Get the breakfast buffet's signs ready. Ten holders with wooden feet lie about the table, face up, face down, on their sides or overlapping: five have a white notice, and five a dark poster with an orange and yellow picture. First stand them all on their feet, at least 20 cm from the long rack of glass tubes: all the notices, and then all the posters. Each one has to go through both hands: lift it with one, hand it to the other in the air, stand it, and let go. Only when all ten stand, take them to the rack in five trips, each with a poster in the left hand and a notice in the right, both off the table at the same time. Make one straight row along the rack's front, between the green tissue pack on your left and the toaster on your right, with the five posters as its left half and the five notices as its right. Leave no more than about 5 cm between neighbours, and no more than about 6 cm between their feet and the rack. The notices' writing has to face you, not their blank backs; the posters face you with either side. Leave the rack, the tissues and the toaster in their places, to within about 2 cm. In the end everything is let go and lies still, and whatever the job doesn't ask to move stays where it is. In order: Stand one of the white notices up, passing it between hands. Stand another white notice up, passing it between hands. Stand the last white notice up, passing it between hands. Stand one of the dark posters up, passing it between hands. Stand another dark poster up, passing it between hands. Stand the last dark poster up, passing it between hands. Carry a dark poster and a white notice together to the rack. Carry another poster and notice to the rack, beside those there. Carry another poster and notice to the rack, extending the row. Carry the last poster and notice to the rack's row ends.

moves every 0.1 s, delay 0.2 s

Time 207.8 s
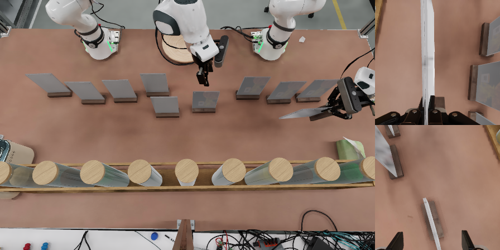C568 R522685376527595485472493404075e402604446 L638690343471595510487486598007e632592450

R496486502497508494500 L470483510500508505493
R496485502497508494500 L468483510500508505493
R496483502496508493500 L466484510499509506493
R497480502496509492500 L460482512499510507493
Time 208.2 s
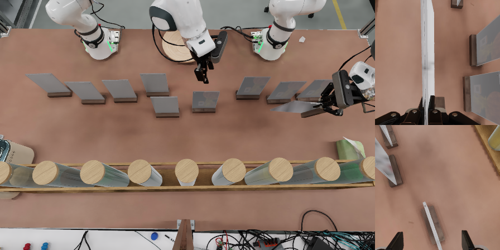C568 R522681376531593482466493406075e399601448 L627685346467593514498485599007e631592452

R496484502496507494500 L469486510499508505493
R495483502496507494500 L468486511500508505493
R495481502496508494500 L465486511500509506493
R496479502495509493500 L460485512500510507493
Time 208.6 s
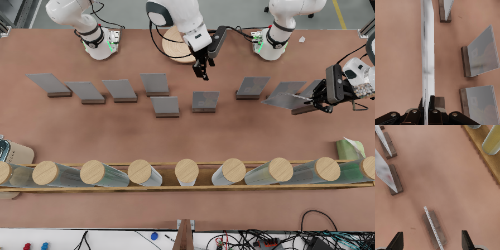C568 R522677377536591479461494408075e397599451 L616681348462591517509485598007e630591452

R495483501495507495500 L469488509499507505493
R495482502495507495500 L468489510499508505493
R494481502494508494500 L466489511500508506493
R495478501494509493500 L460488513500510507493
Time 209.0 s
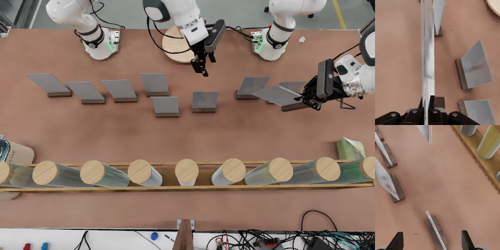C568 R522672378539589476455496411075e394597453 L605678350458588522520485597007e629591453

R494483501494507495500 L469490510500507505493
R494482503494507495500 L467491509500508505493
R494480503494507494500 L465492510500509506493
R494477504494508493500 L460491511500510507493
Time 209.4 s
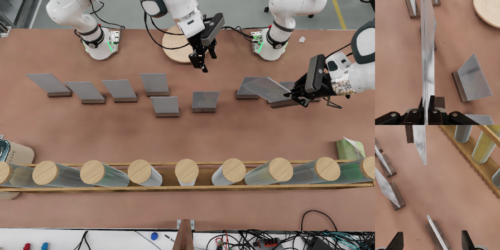C568 R522667379542586472450496413075e391596456 L594675353455585526530487594007e627591453

R494482503495507494500 L469494507500507505493
R493481505495507494500 L467496506501507505493
R494480506494507494500 L465496506501508506493
R494478508494508493500 L459496507501510507493
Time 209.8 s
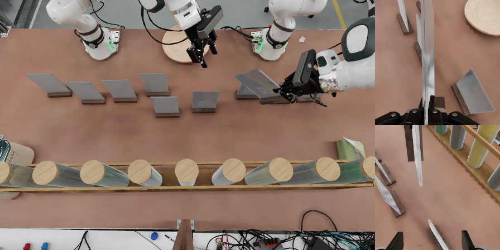C568 R522662381545583468445497416075e388594458 L583673357453583531540489591007e626591453

R495482507495506494500 L468498504501508505493
R494482509495506494500 L466499504501508505493
R494482509495506494500 L464498505501509506493
R494480510494507493500 L459498506501510507493
